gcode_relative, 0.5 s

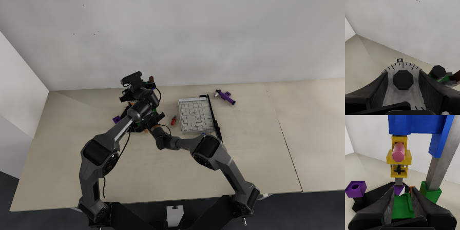R 438 117 102, 86 45 -25, 47 -88 2, 26. L 478 146 256, 72 38 -58, 47 -88 -1, 49. Camera -130 5 992, 53 -3 -85, -6 -100 0

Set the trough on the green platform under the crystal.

T1 G91 G1 X-2.8 Y-45.5 Z46.0 A1.5 B3.6 C1.2 S26.4
T2 G91 G1 X-0.5 Y0.9 Z2.0 A0.0 B-0.3 C0.1 S49.6
